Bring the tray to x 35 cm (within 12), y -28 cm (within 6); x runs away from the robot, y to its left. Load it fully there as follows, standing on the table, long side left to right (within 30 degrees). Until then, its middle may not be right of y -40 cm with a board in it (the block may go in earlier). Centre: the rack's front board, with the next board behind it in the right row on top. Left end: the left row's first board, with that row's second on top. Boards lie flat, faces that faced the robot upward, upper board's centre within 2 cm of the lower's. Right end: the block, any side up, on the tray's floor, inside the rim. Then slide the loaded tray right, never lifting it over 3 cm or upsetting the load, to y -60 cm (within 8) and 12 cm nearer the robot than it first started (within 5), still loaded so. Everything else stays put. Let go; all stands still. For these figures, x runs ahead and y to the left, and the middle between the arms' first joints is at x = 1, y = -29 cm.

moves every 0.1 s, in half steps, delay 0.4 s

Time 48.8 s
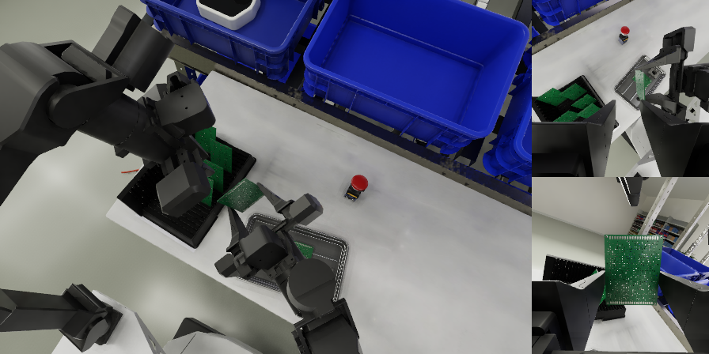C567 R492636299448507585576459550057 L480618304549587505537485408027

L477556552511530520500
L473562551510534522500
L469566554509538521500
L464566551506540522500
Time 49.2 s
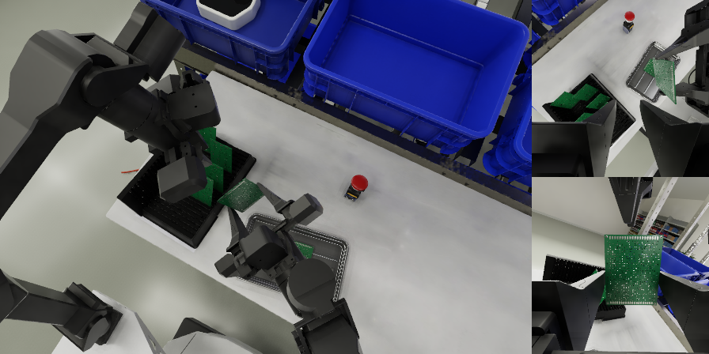C567 R492636299448507585576459550057 L478624311543590504526492404027

L462566547504540521500
L461566544502540520500
L459564539499540518500
L457562535497538517500
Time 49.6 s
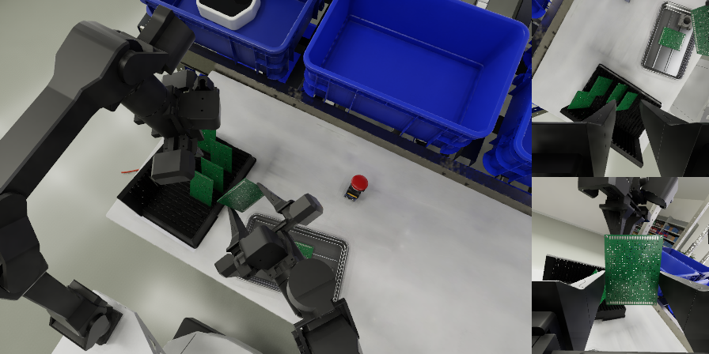C567 R492636299448507585576459550057 L473636321531595502503501400027

L460556530497536514500
L465550526497534510500
L470544520496530507500
L473536515496524507500
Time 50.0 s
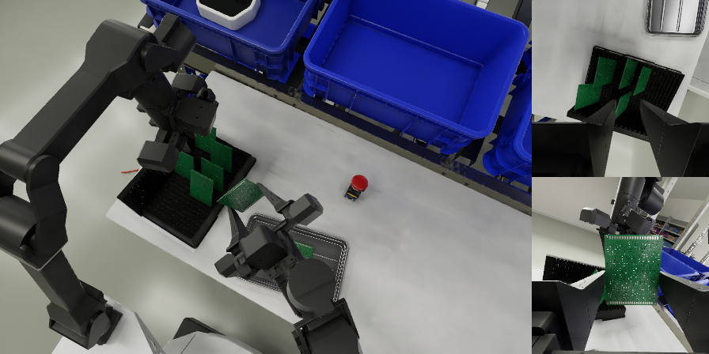C567 R492636299448507585576459550057 L464651331516599495471499404027

L481526510497516505500
L487514506498510503500
L496506502
hold
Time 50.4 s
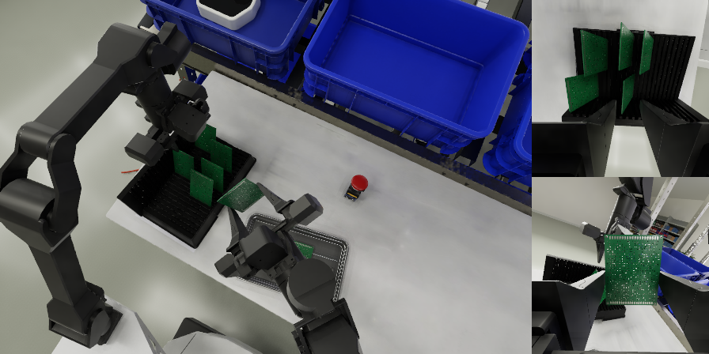C567 R492636299448507585576459550057 L457661335508599489451494413027

hold
hold
hold
R500504500497500501500
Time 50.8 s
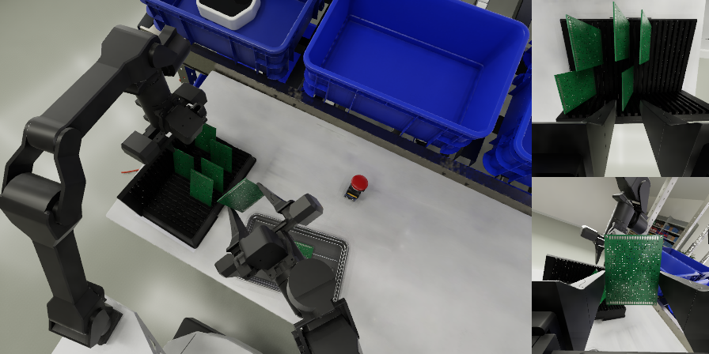C567 R492636299448507585576459550057 L455664337505599487446492416027

R497512505492502502500
R497522510484504504500
R494534515476504505500
R493542517468506507500
R492554518461510508500
R493560517456512509500
R495566513453516510500
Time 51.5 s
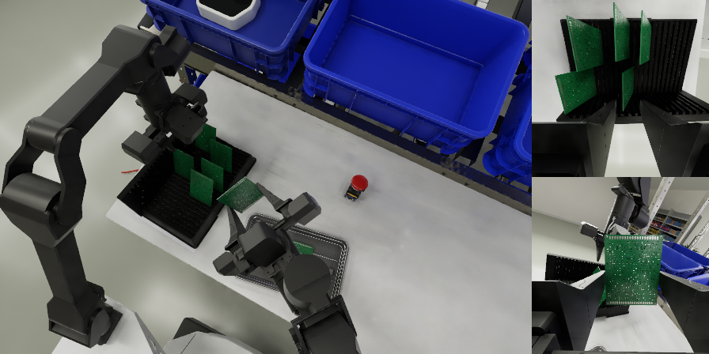C567 R491639300449513585578464552057 L455663337505599487446492416027

R498572508451520509500
R501574505449522508500
R501574498449524505500
R505572491447528504500
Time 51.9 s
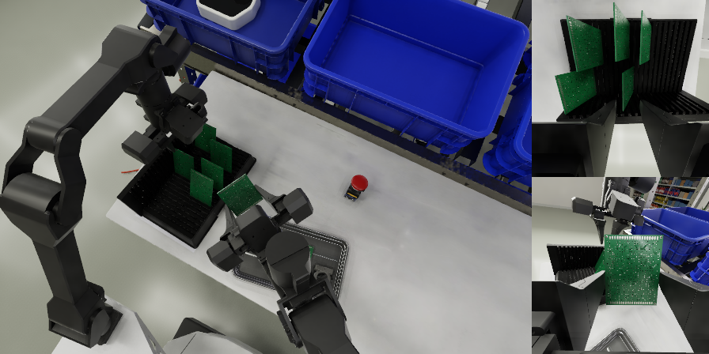C567 R490649303454533583583483553057 L455663337505599487446492416027

R511570485448532502500
R514566480452534500500
R517560475454534497500
R520552470457534494500
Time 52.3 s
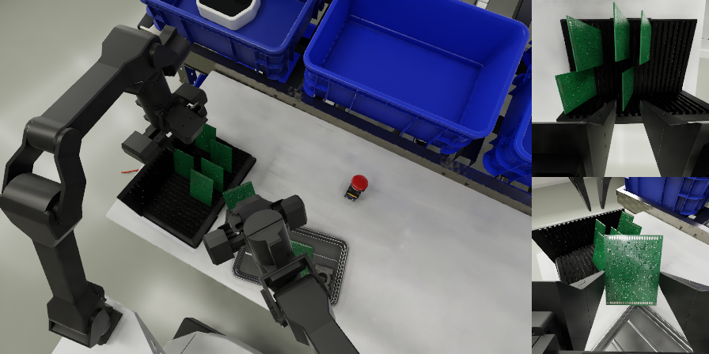C567 R490664303465559573591504540057 L455663337505599487446492416027

R522544466460536493500
R522538466466534492500
R522532466469532489500
R523524467473530487500
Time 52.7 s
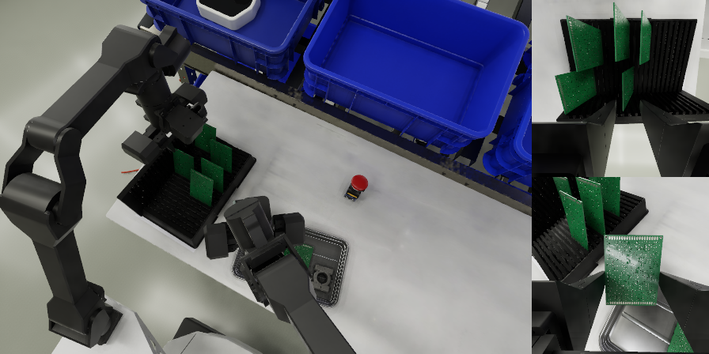C567 R493676299482581556598512514057 L455663337505599487446492416027

R522516469477526487500
R519512474483522490500
R515510478486518492500
R511506485491514492500
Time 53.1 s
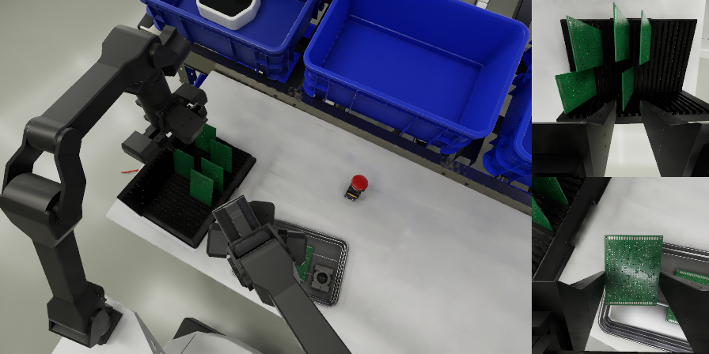C567 R498683292499592538599506489057 L455663337505599487446492416027

R507502492494508494500
R502502497
hold
hold
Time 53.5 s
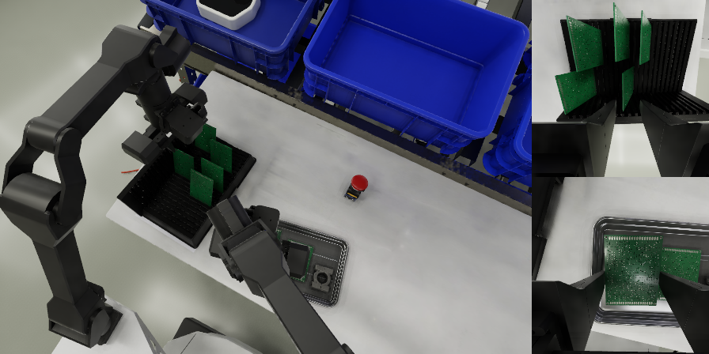C567 R501685287510596527597497474057 L455663337505599487446492417027

hold
hold
R501508494496504502500
R503514490491506504500
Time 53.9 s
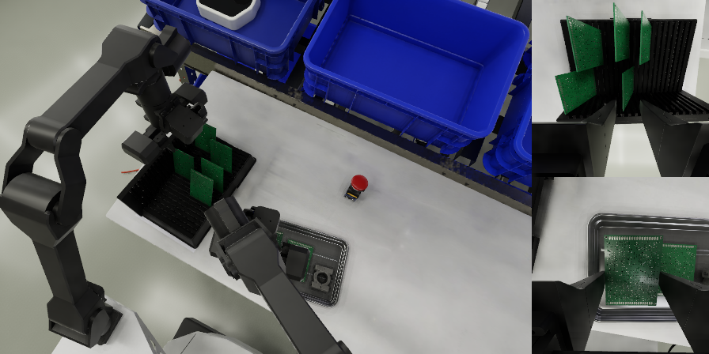C567 R501685286512596525596495472057 L455663337505599487446492417027

R502522492494506503500
R499526497
R500518500
R500508500
R500506500
R500506500500500500514
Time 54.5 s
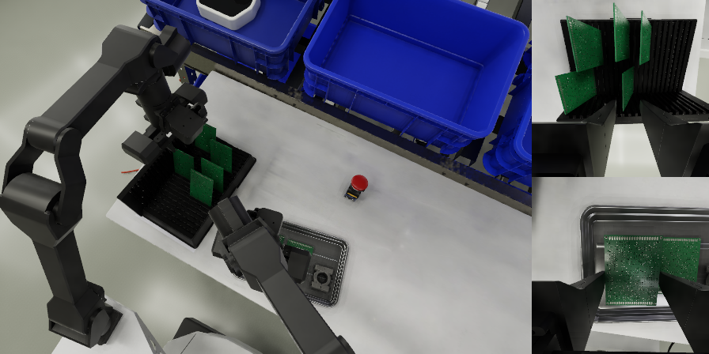C567 R502687285511597521595495470057 L455663337505599487446492417027

R500502500500500500510
R500498500500500500506
R500500500500500500494
R500500500500500500505
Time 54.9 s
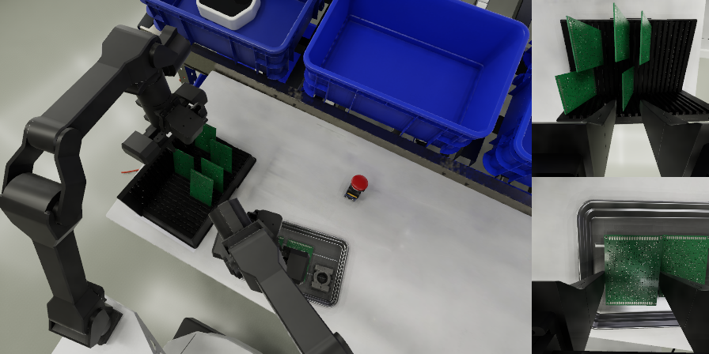C567 R502690285511597522595496469059 L455663337505599487445492417027

hold
hold
hold
hold
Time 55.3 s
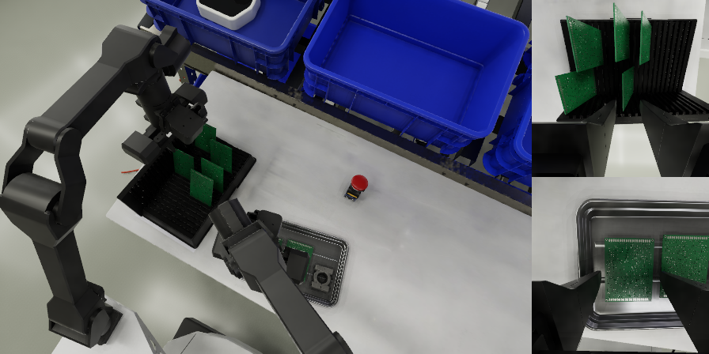C567 R502691285511597522595496469067 L455663337505599487445492417027

R500480500
R500460500
R499442502513490498507
R501438503525480496507
R501462503518484497500
R502488501505494499500
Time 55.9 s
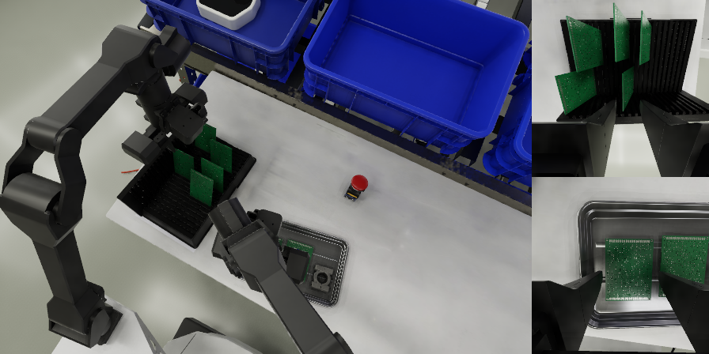C567 R502688285511597521595496469065 L455664337505599487445492417027

hold
hold
hold
hold
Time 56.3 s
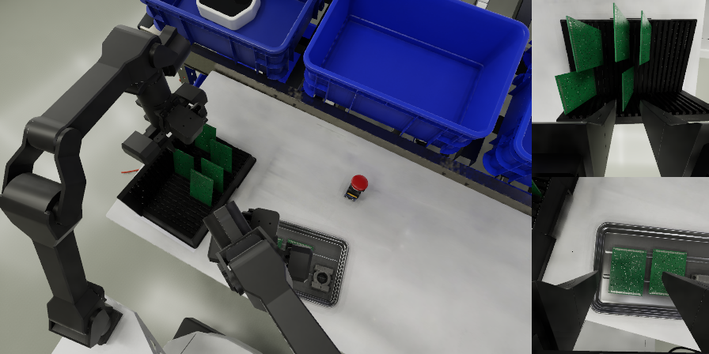C567 R502679285510594533598497478073 L455664337505599487445492417027

L501512498
L501524498
L501530498
L503530499502498501500
L503528499
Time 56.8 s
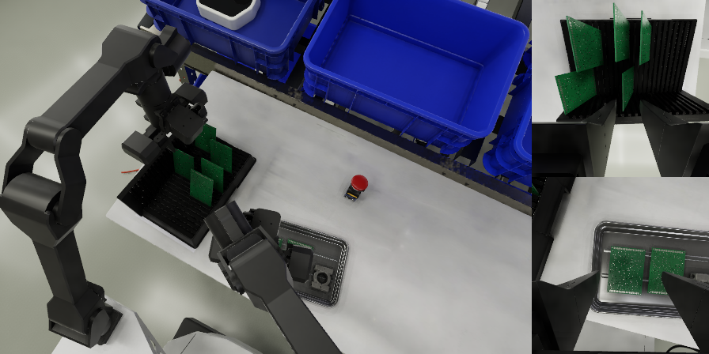C567 R502679285511594532597497478072 L455664337505599487445492417027

L503530499
L503524499
L496516491500500500483
L492510486500500500483
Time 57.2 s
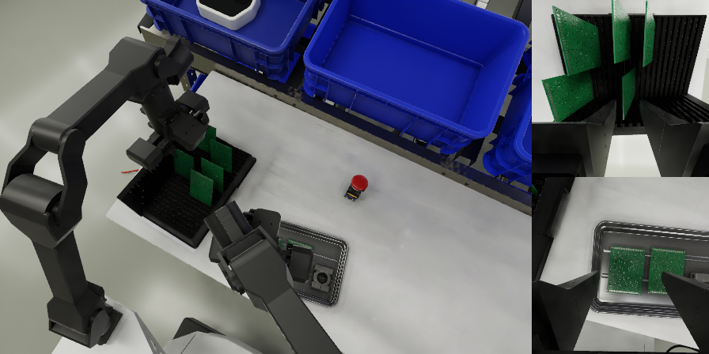C567 R502679285511594532597497478072 L455669336505599487446492417027

L491508483500500500494
L493508484
L493506484
L494504487
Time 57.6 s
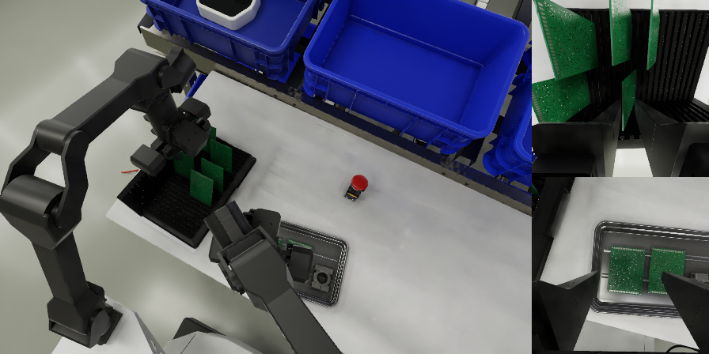C567 R502679285511594532597497478072 L455674335505599487446492416011

L495502493
L498500499500500500490
L500500500502500501490
hold
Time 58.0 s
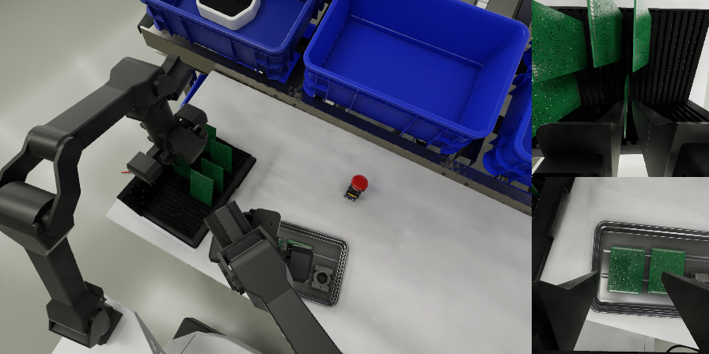C567 R502679285511594532597497478072 L454675331505599487446492416010

hold
hold
L498474499
L499450497
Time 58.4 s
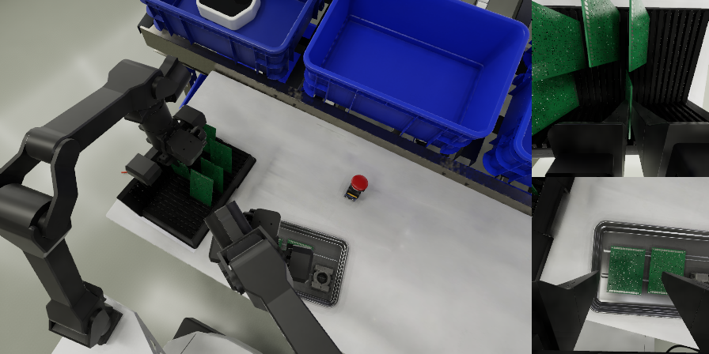C567 R502679285511594532597497478072 L453675331505599487446492416001

L498462499
L499488497
L502500501
hold
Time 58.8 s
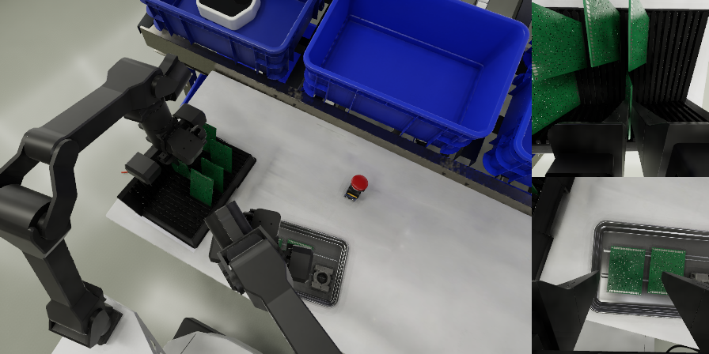C567 R502679285511594532597497478072 L453672331505599488446493416001

hold
hold
hold
R500496500502498501506 L493494492
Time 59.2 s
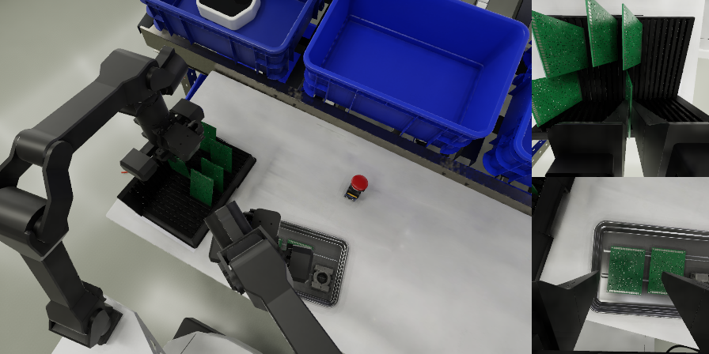C567 R502679285511594532597497478072 L453669331505599488446492416001

R499490502505496503506 L488486484
R497490501505492503500 L486480480
R497490501505492503500 L488480481
R497490501505492503500 L487482479
R499490502505494503500 L489482480
R500492500505492503500 L486482480
R498494499503496502500 L491488488
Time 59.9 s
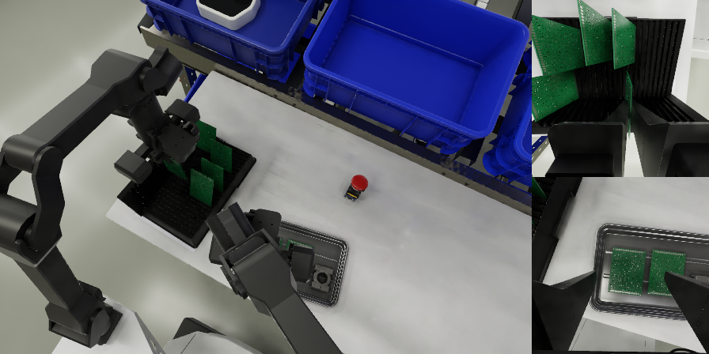C567 R502678285508593535598499480079 L451666328505599488447493416001

R497484501509488505500 L511484485496490495499
R495472504516480509500 L527478481496480491499
R495466504520474509500 L536472477496474491499
R495466504521474507500 L536470477496474491499
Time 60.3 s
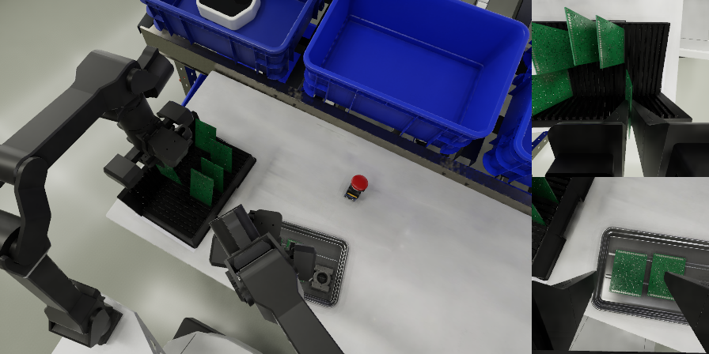C567 R501676286504592539599502485078 L449662324505599488447493416001

R495466501522476506500 L536470477496474491499
R495464504523476504500 L536472477496474491499
R496466502524476502500 L535472479496474491499
R496466502526476503500 L535472479496474491499
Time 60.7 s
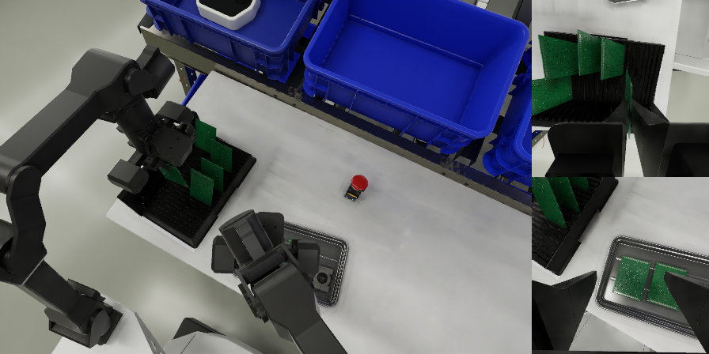C567 R501672286495588547600507496078 L453659321510599487456493411001

R495466504528476504500 L533472478496474491499
R495464504527476501500 L534472476496474491499
R496466502528478500500 L536470477496474491499
R496464502531478499500 L538470478496474491499
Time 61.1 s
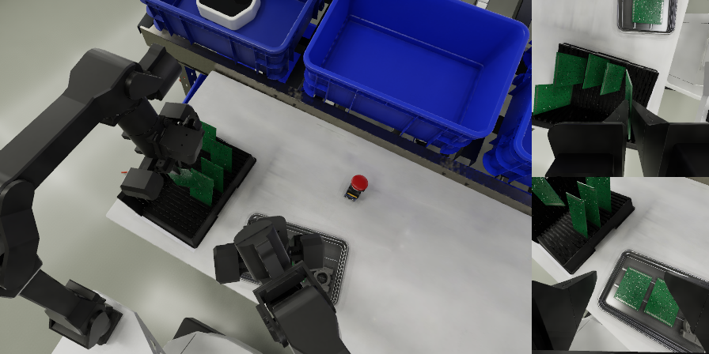C567 R500664287482578560598510517078 L461653316519597487475492404001

R496464502532480497500 L535472479496474491499
R495464504532480497500 L535472479496474491499
R495466501532480496500 L536472477496476491499
R495466501532480496500 L536472477496476491499
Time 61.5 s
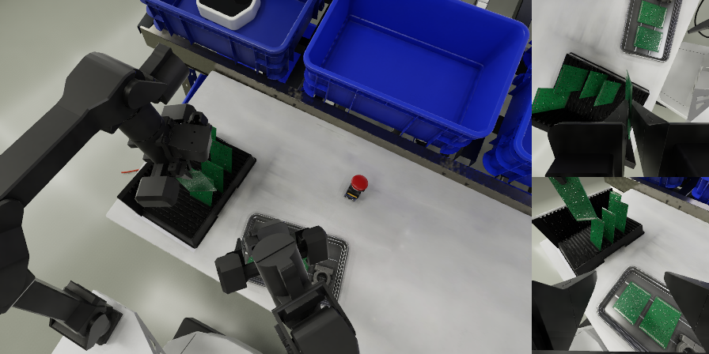C567 R499657288471566569594506534078 L468647311527596489492490401001

R496464502533484494500 L535470479496474491499
R498464503535484495500 L535472479496474491499
R496464502536484493500 L535472479497474489499
R496464502537486491500 L536472477496474491499
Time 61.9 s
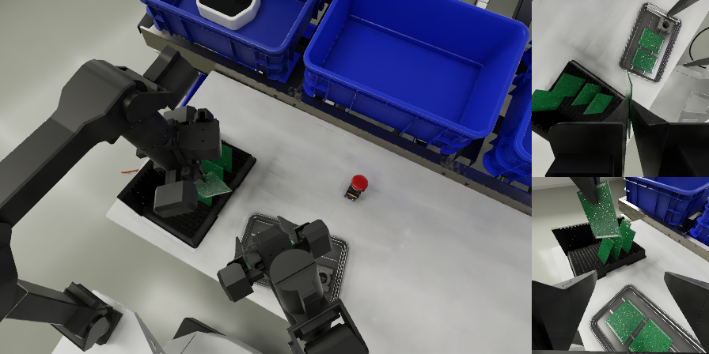C567 R498650289461550577588495547078 L475642307534594492509488401001

R495464501537488491500 L536472477496474491499
R498464503537488491500 L535470479496474491499
R496464502538490490500 L535472479496474491499
R496466502539492488500 L535472479496474491499
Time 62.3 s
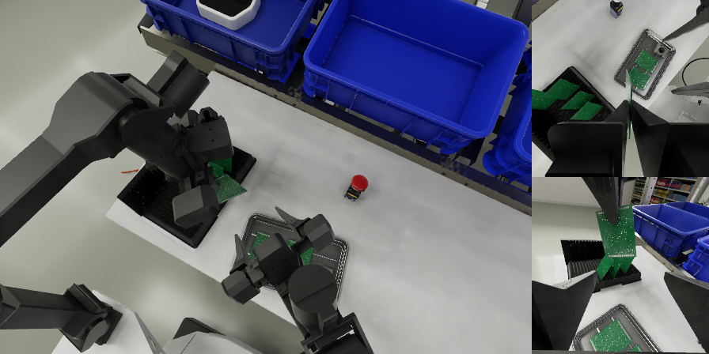C567 R497643290454532583582479554078 L482636303541591497526485405001

R497482501523496492500 L520482489499486495499
R500494500506498497500 L505494496
hold
hold
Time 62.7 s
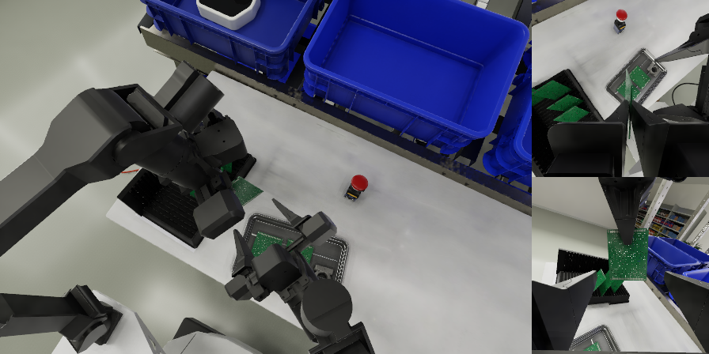C567 R497635291449513585576460552078 L489631298546589502543480412001

hold
hold
R496498507501500503494
R493502512499500502494
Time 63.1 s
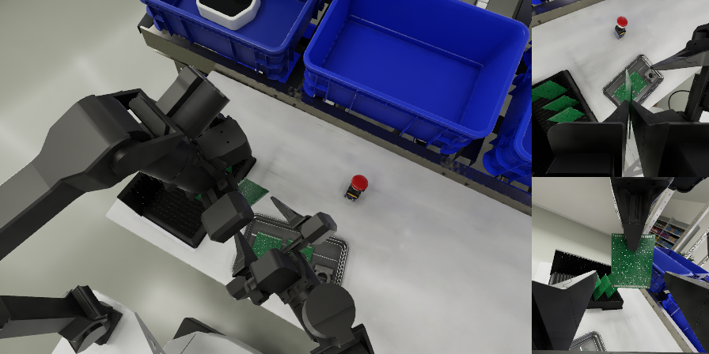C567 R496634291447509585573455551078 L491629297547588504546479414001

R492500514
R492500514499500502500
R493502512
R494502510501502503500
R495502509
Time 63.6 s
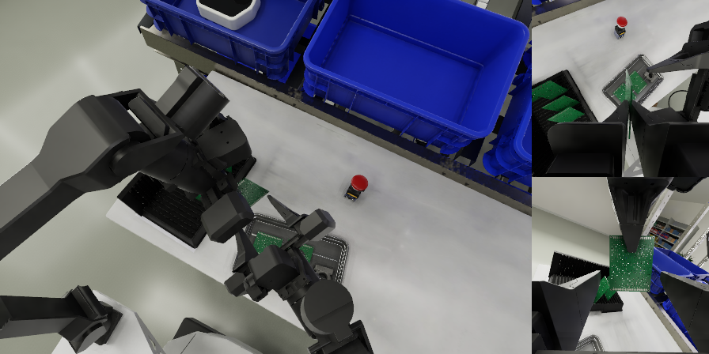C567 R496633293447508585574455550071 L491629297547588504546480413001

R495502509
R495502509
R495500509499500502500
R495502509
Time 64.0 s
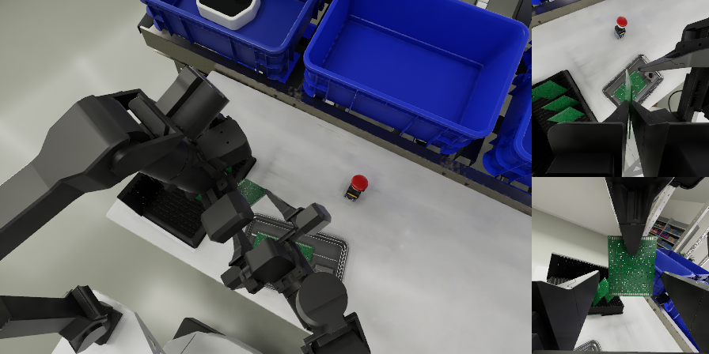C567 R494633295447508585574456550072 L491629297547588504546480413001

R495500509
R496502507
R496504507499500502500
R495502509
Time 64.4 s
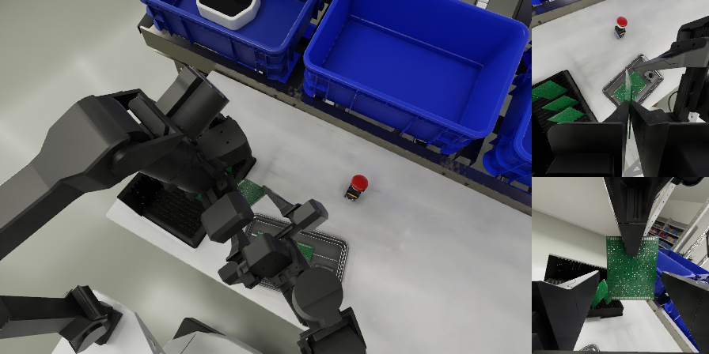C567 R494634296448507585575457550072 L491629297547588504546480413001

R496502507
R499500506500500500479
R497500505500500500479
R498502503500502500492
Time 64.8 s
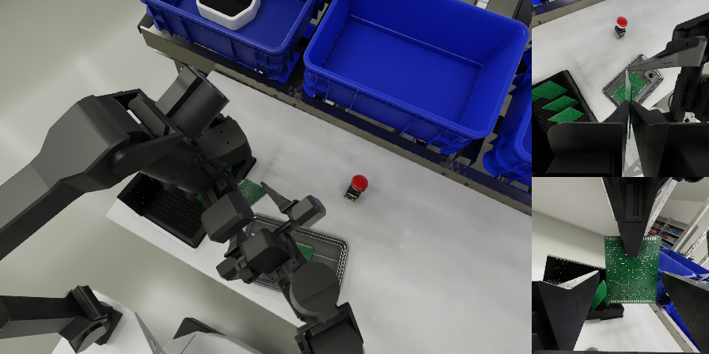C567 R493634298448507585576458550072 L491629297547588504546480413001

R500502500500500500494
R500502500500500500494
R498502499500500500494
R500500500500500500504
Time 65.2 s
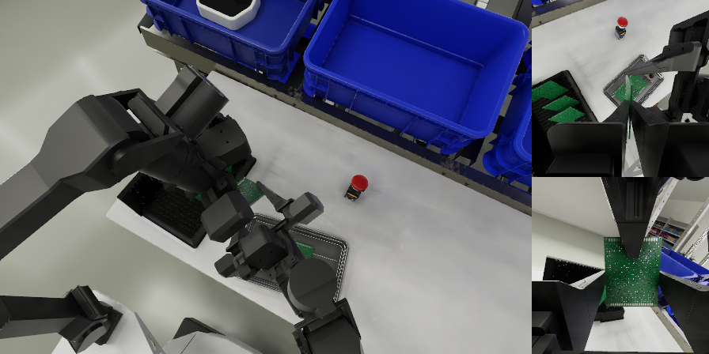C567 R492634299448507585576458550057 L491629297547588504546480414001

hold
L502500501500500500527
L502500501500500500527
L500500500498500499520
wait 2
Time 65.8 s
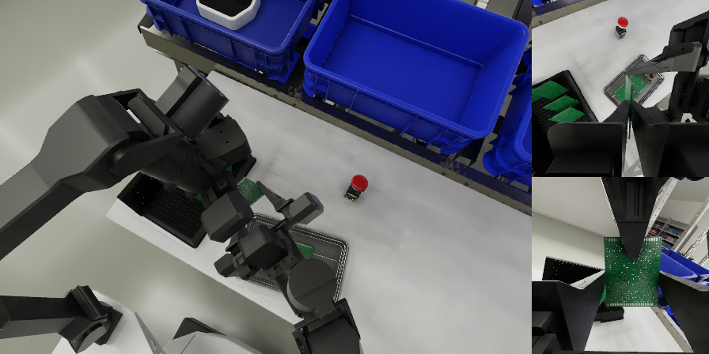C567 R492634299448507585576458550057 L491629297547588504546480413004

hold
hold
L483468497505498491500
L465436496510494483500
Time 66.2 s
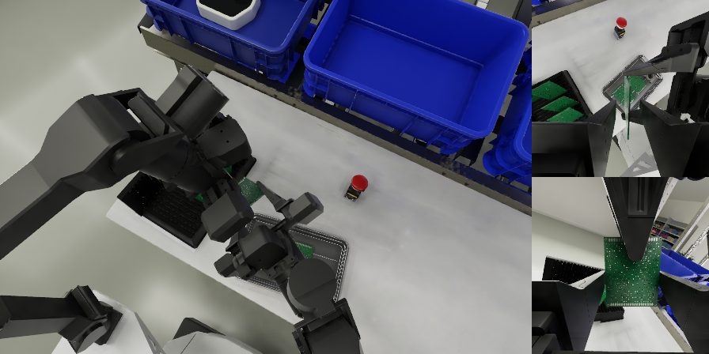C567 R492634299448507585576458550057 L491629297548588504546479414027

L452434512515482486540
L447452528520474493540
L447462536521468496530
L446458534521468496508
L446458534521468496500
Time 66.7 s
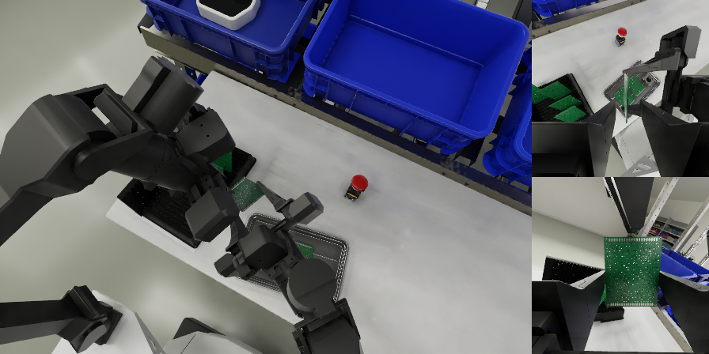C567 R492634299448507585576458550057 L487621297553584509547480414034

L445458535521468496500
L445460535521468496500
L443460534521466496500
L443458534521466496500
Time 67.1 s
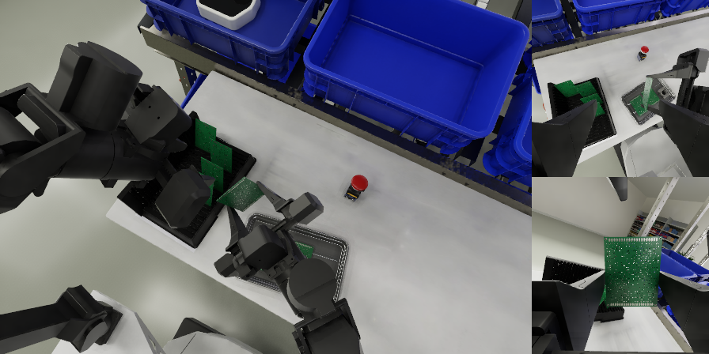C567 R492634299448507585576458550057 L476613304552579532564490424071

L444458533519468495500
L468474521511482497500
L490492506504494500500
hold
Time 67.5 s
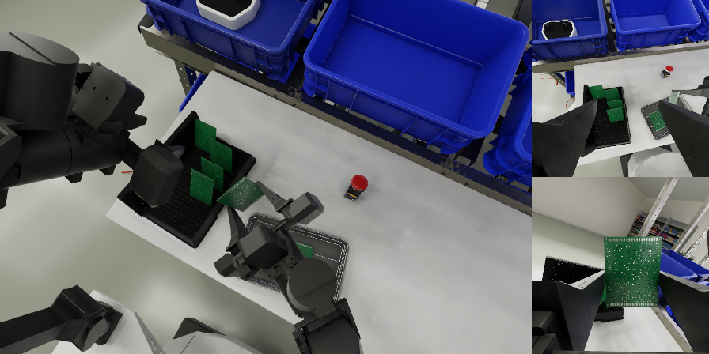C567 R492634299448507585576458550057 L465605311544571555579498439071

hold
hold
hold
hold
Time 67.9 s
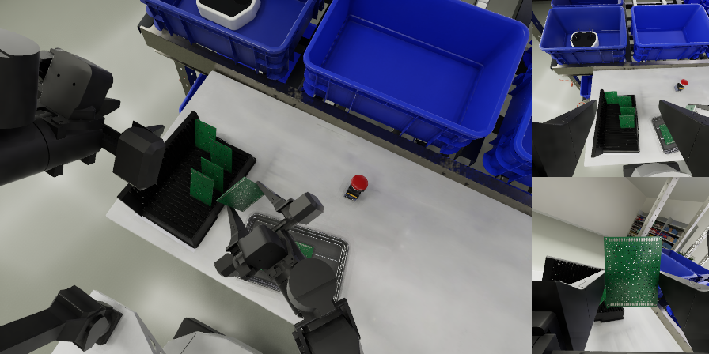C567 R492634299448507585576458550057 L459600314538567564585501448071

hold
R499502502497500501500
R497510505492502502500
R495522509484504504500
R495534513475504507500
R494546515467506509500
R493554517460510509500
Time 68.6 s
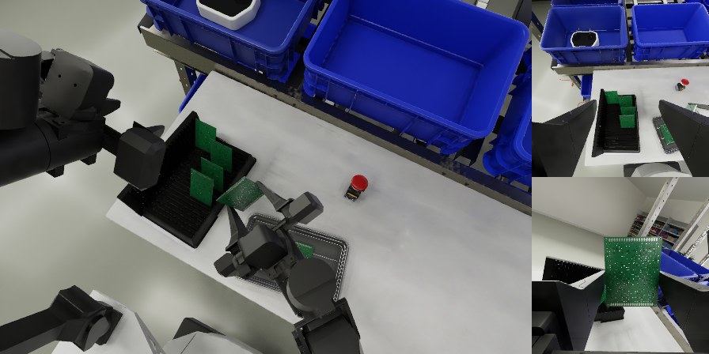C567 R492634300448508585576459550057 L459600314538567564586501448071

R493562517456512509500
R493568512453516510500
R496572507450520511500
R499576502447522509500
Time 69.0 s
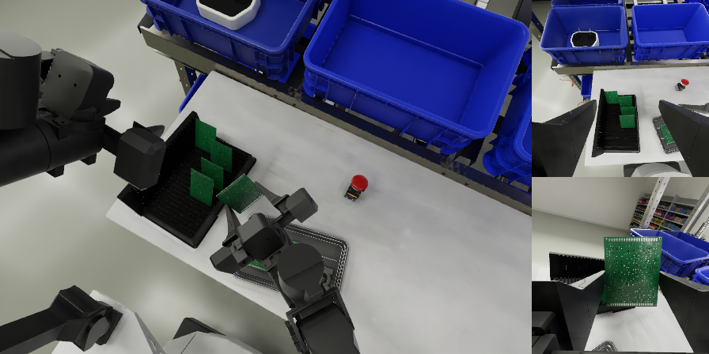C567 R491640301450518585579470553057 L459600314538567564586501448071

R503576495445526508500
R508574491447530504500
R510572483450532503500
R515568478451534502500
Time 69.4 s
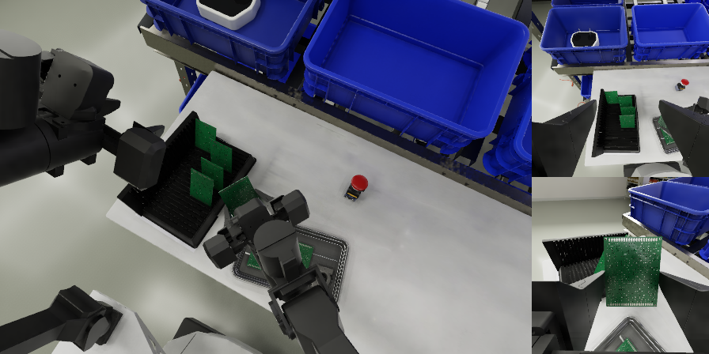C567 R490655304459545579587495548057 L459600314538567564586501448071

R516560472453536498500
R520556470456538496500
R521546468460538493500
R524540466464536491500
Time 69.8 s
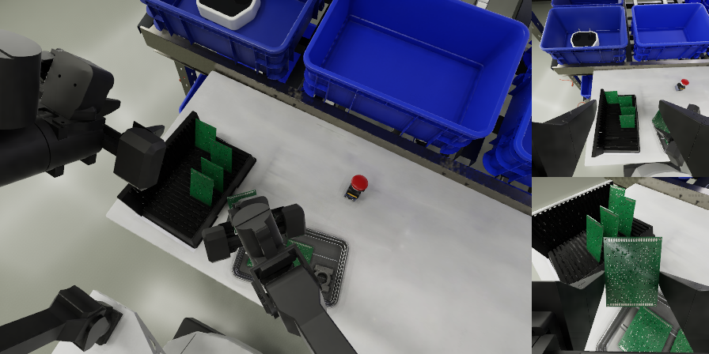C567 R491670301472570565595512527057 L459600314538567564586501448071

R524530466469534489500
R522526466474530490500
R520518470478526490500
R520514472481524489500
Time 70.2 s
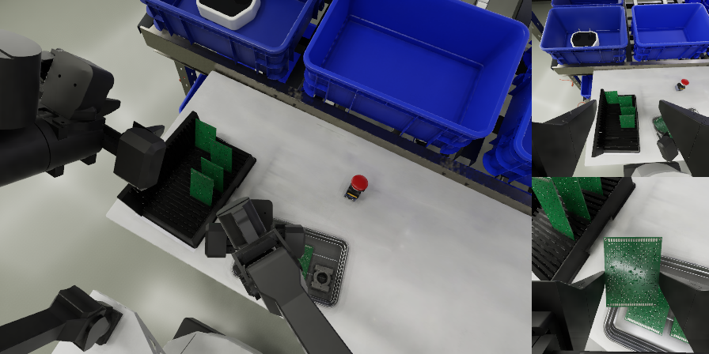C567 R495680295490588547599512498057 L459600314538567564586501448071

R517508478487520490500
R512506484491514492500
R508504491494508494500
R502500497
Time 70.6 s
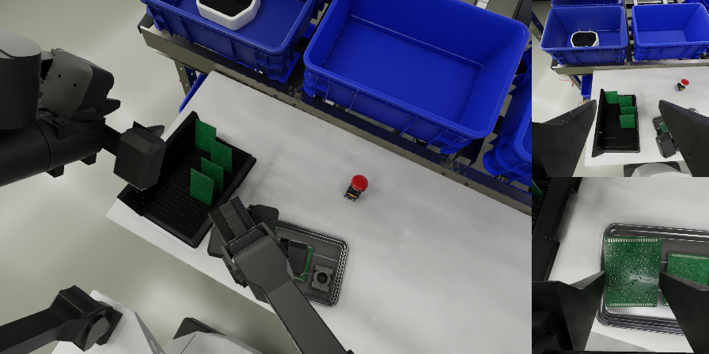C567 R499684288505595532597503476057 L459600314538567564586501448071

hold
hold
hold
hold
